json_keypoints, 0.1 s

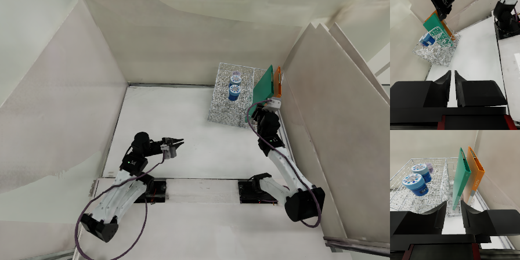R 355 -303 281, 97 -23 -6, -23 -97 0, 39. L 169 109 257, 28 -95 -13, -82 -17 -54, 9. Camera -164 51 966, 49 -1 -87, 0 -100 1
{"right": {"points": [238.5, -275.6, 288.6, 361.8, -274.9, 280.7, 348.1, -332.1, 280.9]}, "left": {"points": [134.7, 223.3, 272.6, 156.9, 106.9, 248.8, 180.4, 111.8, 264.2]}}

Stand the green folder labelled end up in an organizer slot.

{"right": {"points": [236.2, -274.0, 290.7, 359.6, -272.4, 284.0, 345.9, -330.6, 283.5]}, "left": {"points": [134.7, 223.4, 272.5, 157.3, 107.1, 248.9, 180.1, 111.7, 263.8]}}
